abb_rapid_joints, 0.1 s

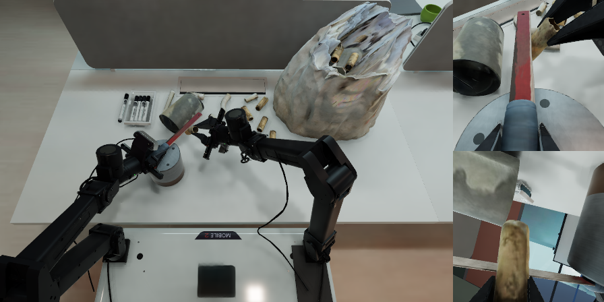R joints 40 104 60 21 -23 152, 358 73 135, 40 83 -38, -91 32 -27, 22. L joints -10 49 21 2 25 16, 280 182 133, 72 -56 -41, -62 -78 -4, 26. Camera -158 -18 879, 51 -1 -86, 0 -100 1
T_ROB_R: MoveAbsJ [39.7,103.8,60.2,20.8,-22.7,152.1], vmax, fine, tool0;
T_ROB_R: g_MoveTo 22.5;
T_ROB_L: MoveAbsJ [-9.9,48.6,20.6,2.4,24.7,15.7], vmax, fine, tool0;
T_ROB_L: g_MoveTo 25.9;

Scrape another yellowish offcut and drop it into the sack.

T_ROB_R: MoveAbsJ [39.5,102.5,60.5,19.5,-23.0,152.0], vmax, fine, tool0;
T_ROB_R: g_MoveTo 0.0;
T_ROB_L: MoveAbsJ [-10.0,48.8,20.0,0.7,25.7,15.8], vmax, fine, tool0;
T_ROB_L: g_MoveTo 0.0;
